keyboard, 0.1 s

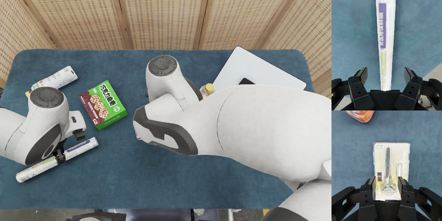R -4 751 293, 0 100 0, -1 0 -100, 40. L -377 748 163, -33 93 -17, 47 0 -88, 66. Camera 855, 1 92 39, 100 -1 0

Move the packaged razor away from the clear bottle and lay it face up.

R> f14
